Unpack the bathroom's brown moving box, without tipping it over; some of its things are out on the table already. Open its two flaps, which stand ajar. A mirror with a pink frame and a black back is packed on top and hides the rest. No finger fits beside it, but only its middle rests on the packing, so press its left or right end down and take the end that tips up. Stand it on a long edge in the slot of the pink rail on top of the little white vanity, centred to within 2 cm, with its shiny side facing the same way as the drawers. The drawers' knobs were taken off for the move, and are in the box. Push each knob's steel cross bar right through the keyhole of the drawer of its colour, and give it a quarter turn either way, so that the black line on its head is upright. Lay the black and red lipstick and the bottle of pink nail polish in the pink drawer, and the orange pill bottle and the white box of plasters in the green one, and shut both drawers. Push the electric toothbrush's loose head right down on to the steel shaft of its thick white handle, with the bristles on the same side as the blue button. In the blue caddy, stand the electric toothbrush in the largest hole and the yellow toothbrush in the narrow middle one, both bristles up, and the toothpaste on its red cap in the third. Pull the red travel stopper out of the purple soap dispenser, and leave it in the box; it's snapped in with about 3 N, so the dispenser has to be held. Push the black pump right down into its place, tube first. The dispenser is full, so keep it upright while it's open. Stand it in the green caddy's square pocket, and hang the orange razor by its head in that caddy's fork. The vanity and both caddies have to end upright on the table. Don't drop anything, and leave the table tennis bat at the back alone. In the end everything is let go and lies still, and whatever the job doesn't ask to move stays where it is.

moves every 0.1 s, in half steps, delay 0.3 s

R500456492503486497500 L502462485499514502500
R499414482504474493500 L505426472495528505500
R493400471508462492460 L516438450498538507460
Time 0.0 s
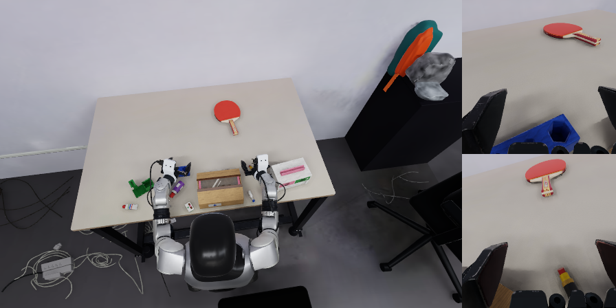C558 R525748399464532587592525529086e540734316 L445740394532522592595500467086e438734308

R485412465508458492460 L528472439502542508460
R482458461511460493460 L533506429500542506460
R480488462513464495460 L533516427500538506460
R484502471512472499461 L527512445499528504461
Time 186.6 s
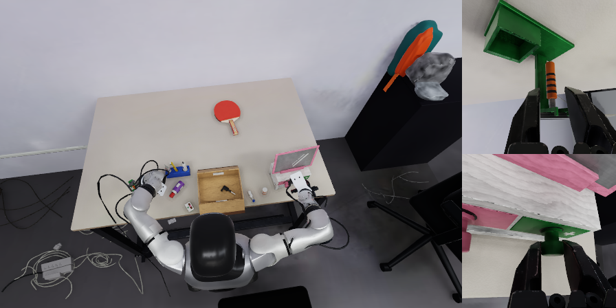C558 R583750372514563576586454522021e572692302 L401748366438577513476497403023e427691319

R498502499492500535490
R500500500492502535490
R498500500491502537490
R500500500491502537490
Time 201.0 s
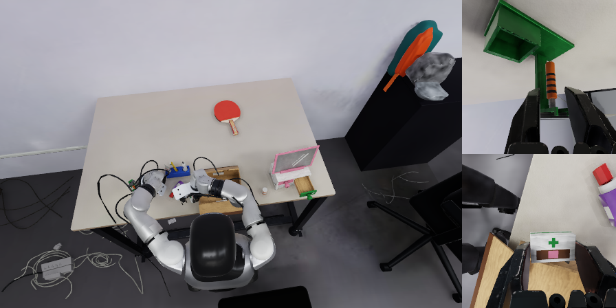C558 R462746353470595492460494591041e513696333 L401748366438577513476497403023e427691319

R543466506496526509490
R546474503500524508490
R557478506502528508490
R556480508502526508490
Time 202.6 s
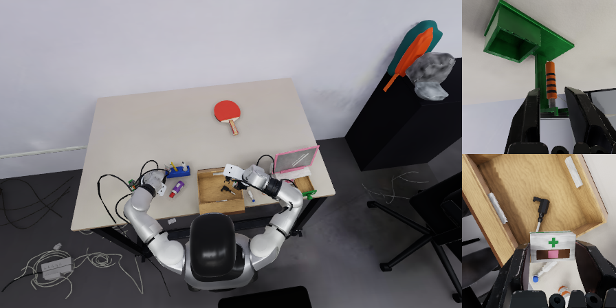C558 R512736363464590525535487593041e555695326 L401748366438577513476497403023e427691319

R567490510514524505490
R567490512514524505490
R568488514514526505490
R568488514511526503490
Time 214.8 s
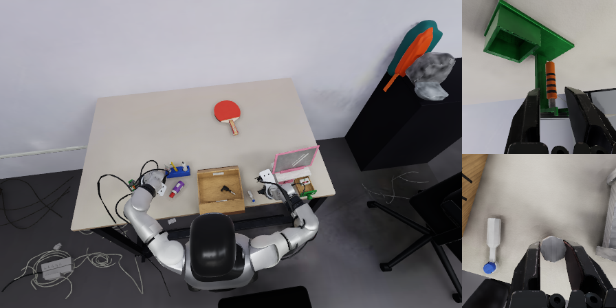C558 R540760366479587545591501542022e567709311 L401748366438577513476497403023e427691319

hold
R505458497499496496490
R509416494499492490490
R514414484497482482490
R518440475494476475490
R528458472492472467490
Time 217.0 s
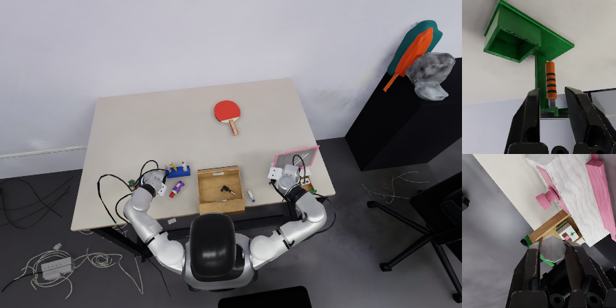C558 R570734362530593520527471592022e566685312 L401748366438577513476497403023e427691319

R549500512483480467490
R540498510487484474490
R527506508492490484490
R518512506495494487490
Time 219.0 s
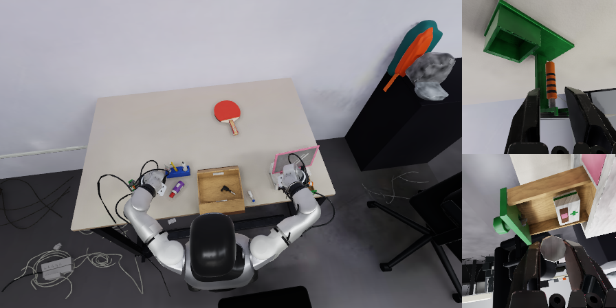C558 R584739365556582512498486599022e564688316 L401748366438577513476497403023e427691319

R500512500
R500522500
R500526500
R498516500
R498514500
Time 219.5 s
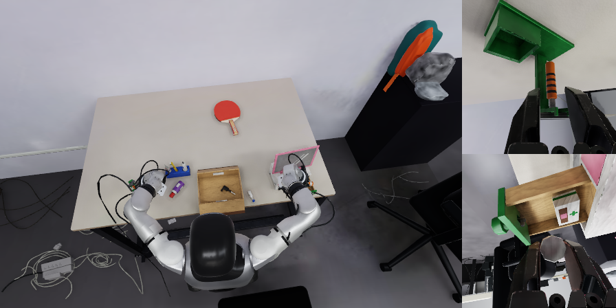C558 R585741365556582513498486599022e564688317 L401748366438577513476497403023e427691319

R498514499
R498518499
R498518499
R496518501
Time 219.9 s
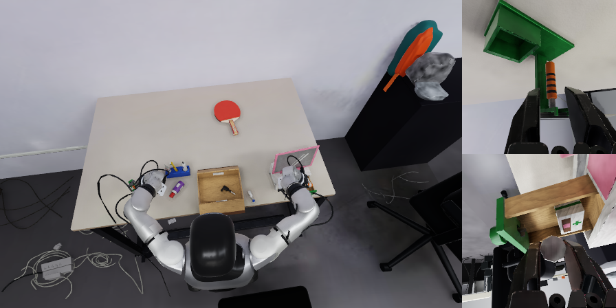C558 R585744365557581513497486599022e563690318 L401748366438577513476497403023e427691319

R496510501
R498504500
hold
hold
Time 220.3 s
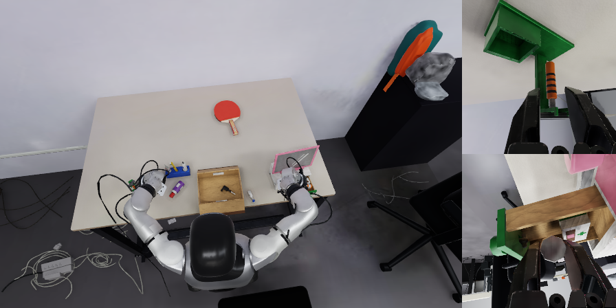C558 R585747365557581513497486599022e563691318 L401748366438577513476497403023e427691319

hold
hold
hold
hold
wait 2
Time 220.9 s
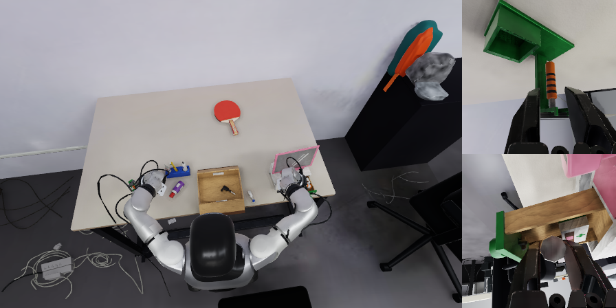C558 R584747365556582513498486599022e563691318 L401748366438577513476497403023e427691319

R500500498502500500514
R500500498502500500507
hold
hold
hold
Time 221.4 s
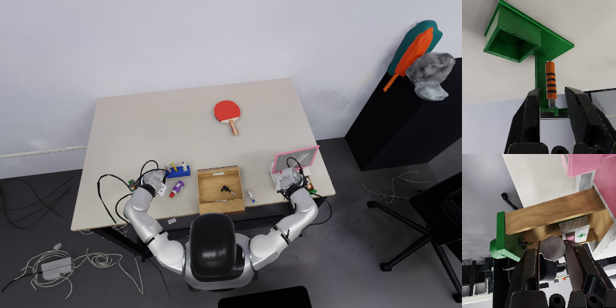C558 R584747365556582513498485599030e563691318 L401748366438577513476497403023e427691319

hold
hold
R489474497
R479448491
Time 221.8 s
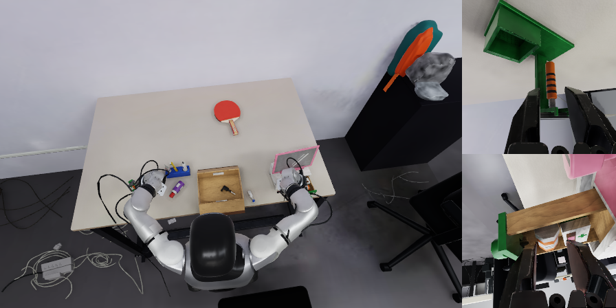C558 R584747365556582513498485599029e563691318 L401748366438577513476497403023e427691319

R479432481507490494471
R484432469512482491471
R499456463519474487486
R506480466523468484500
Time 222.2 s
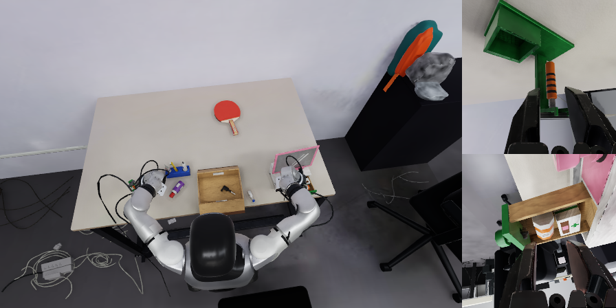C558 R582741364555582515498483599022e564689315 L401748366438577513476497403023e427691319

R512498468527464483500
R510502473527462483500
R511514470527460483500
R509522471524460481500
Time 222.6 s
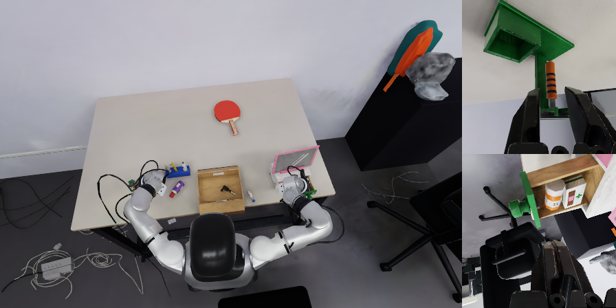C558 R583733357557576532485472595000e570686303 L401748366438577513476497403023e427691319

R505534472520462482500
R502536477515468486500
R503536479512474489500
R503528481508482490500
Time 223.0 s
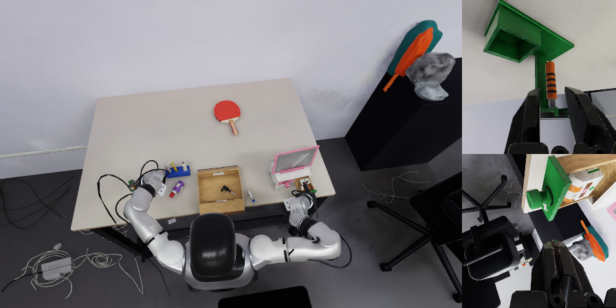C558 R587736350555563554463460584000e573687290 L401748366438577513476497403023e427691319

R501528487506486490500
R499526496504488493500
R503526495501490496500
R508524492499494496500
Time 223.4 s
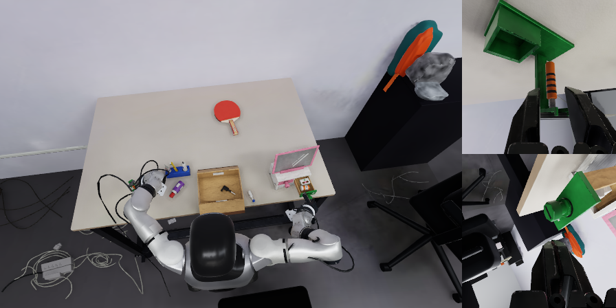C558 R587741348550554568447456573000e573687289 L401748366438577513476497403023e427691319

R506524492499494494500
R504524493499494494500
R506522492500496494500
R508516492
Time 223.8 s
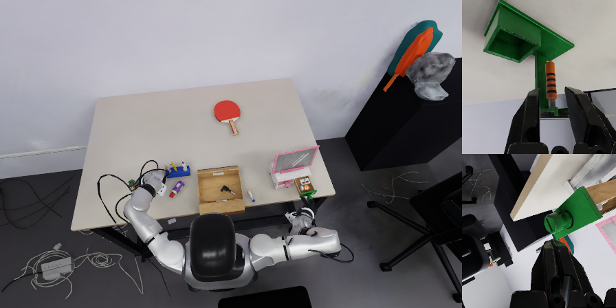C558 R587744348546551572442455568000e573688293 L401748366438577513476497403023e427691319

R506512492e503508497
R506506492e503504489
R499498502
R495492512
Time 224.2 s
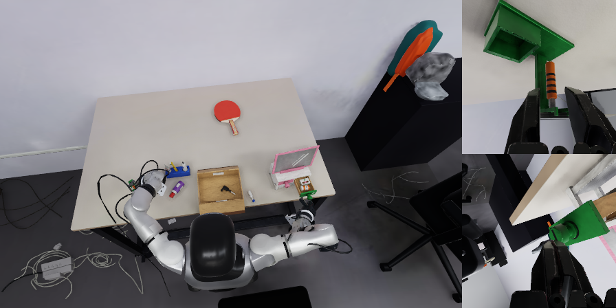C558 R587748348546550574440457567000e573690297 L401748366438577513476497403023e427691319

hold
R503508489
R502506491
R501502496
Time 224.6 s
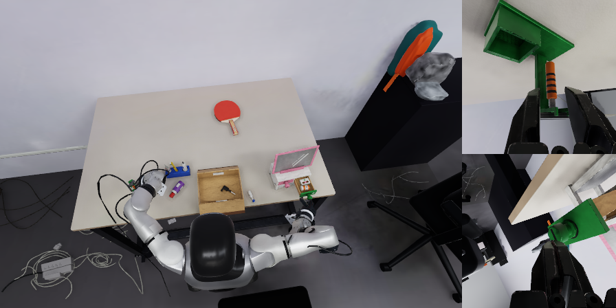C558 R587747348546549574440456566000e573691296 L401748366438577513476497403023e427691319

hold
hold
hold
hold
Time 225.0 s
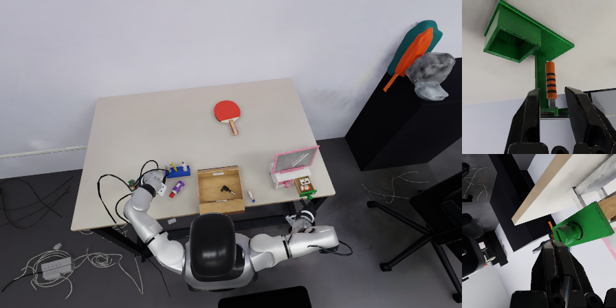C558 R587748347546550574439457567000e573691296 L401748366438577513476497403023e427691319

hold
R498500507
R497500513
R498498515
R494498518
R494500518
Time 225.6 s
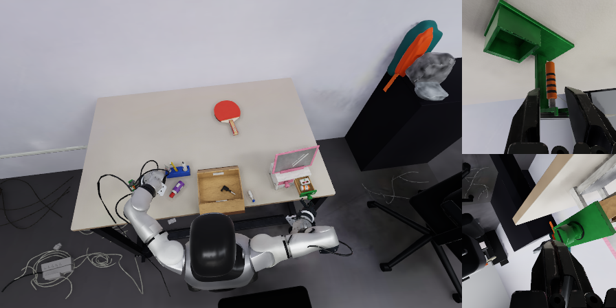C558 R588748348546550573440457567000e573691296 L401748366438577513476497403023e427691319

R494500516
R494500518
R493498520
R491498521
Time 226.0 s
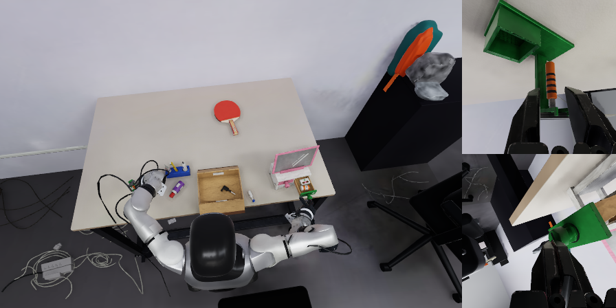C558 R587748350546550573440457567000e573691297 L401748366438577513476497403023e427691319

R491498521
R491498523
R491498521
R491498521
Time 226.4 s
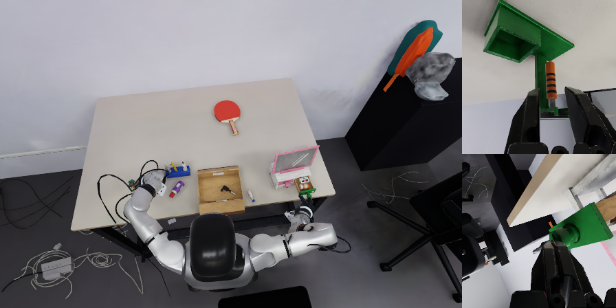C558 R587748352547550573440458568000e573691298 L401748366438577513476497403023e427691319

R491498521
R491498521
R491498521
R491498523
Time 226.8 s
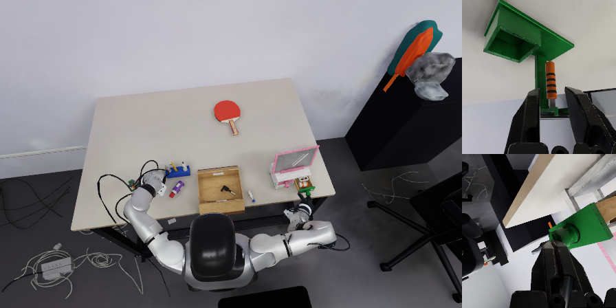C558 R586748354547550573440458568000e573692300 L401748366438577513476497403023e427691319

R493498520
R493498520
R491498521
R493498520
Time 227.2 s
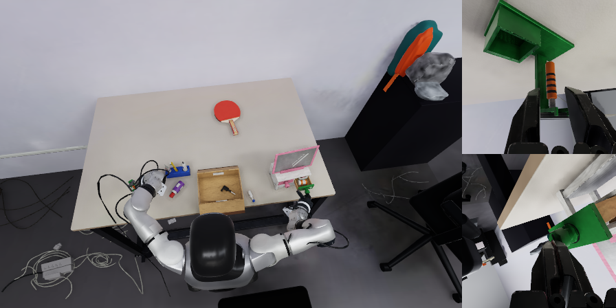C558 R586748357547550573439458567000e572692301 L401748366438577513476497403023e427691319

R493498520
R493498522
R491498523
R491496521
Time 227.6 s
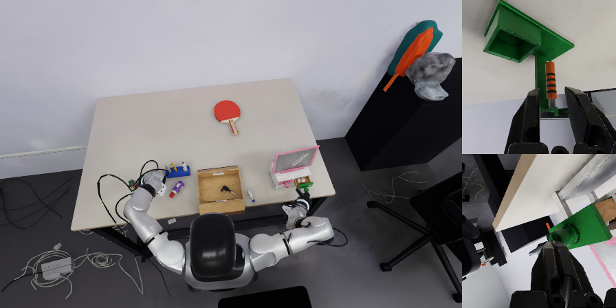C558 R585748359547550573439458567000e572693303 L401748366438577513476497403023e427691319

R491496523
R493496520
R493498522
R493496522
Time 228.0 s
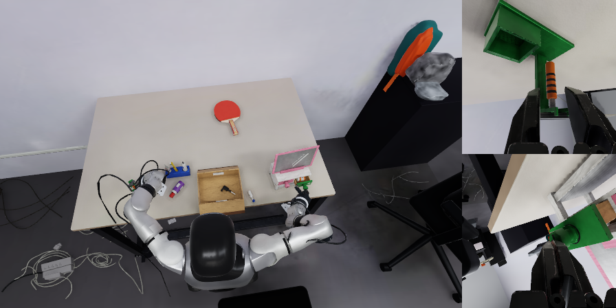C558 R585748361547550573439458568000e571693304 L401748366438577513476497403023e427691319

R491496523
R491496523
R491496523
R491494523
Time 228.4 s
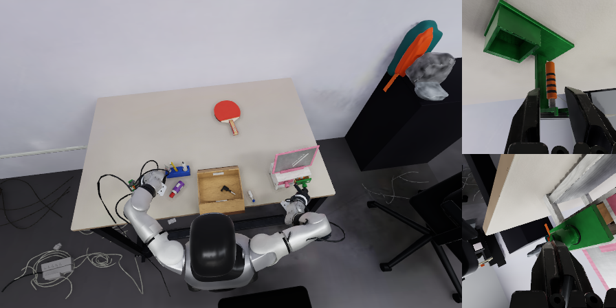C558 R584748364546550573439458568000e571694306 L401748366438577513476497403023e427691319

R493494522
R491494523
R491494523
R494494516
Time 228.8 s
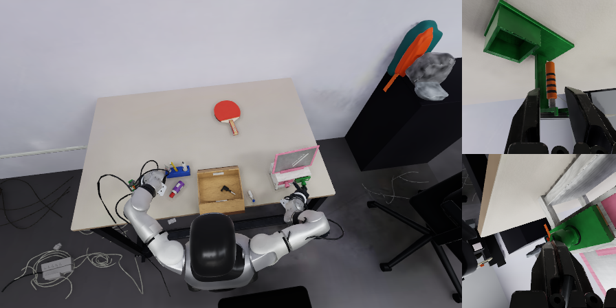C558 R583748367546550573439459568000e570694307 L401748366438577513476497403023e427691319

R495494512
R494494510
R494494510
R494494510
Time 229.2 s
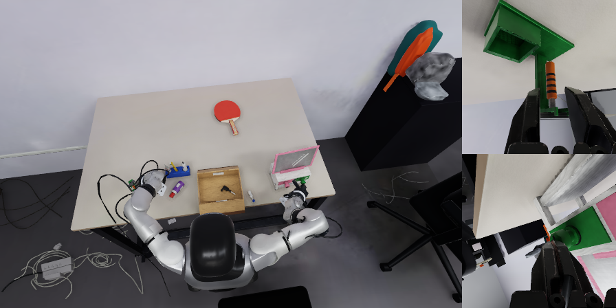C558 R583749368547550573439459568000e570695308 L401748366438577513476497403023e427691319

R496494507
R496496507
R496496507
R496496507
R500500500500500500500
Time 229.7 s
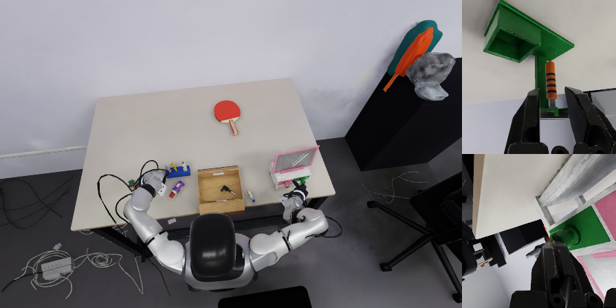C558 R583748368547551573440458568000e570695309 L401748366438577513476497403023e427691319

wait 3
R506494490 L529490507500504500500
R511490481 L555478515498510499500
R513488472500498500500 L573470518496514499500
R510498473 L553480513498510500500
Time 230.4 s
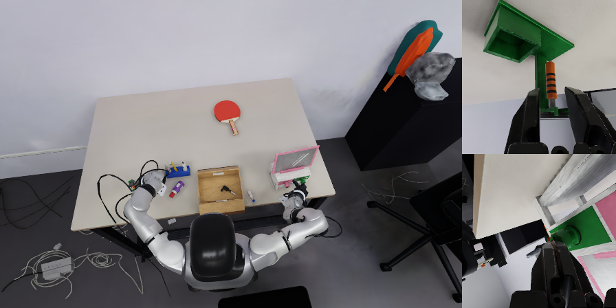C558 R583748368547550572440458568000e570694308 L401748366438577513476497403023e427691320

R509498471 L553480513498510500500
R510496468498498500500 L562474517498512500500
R517494463 L576468522496514499500
R511500472 L553478513498508499500
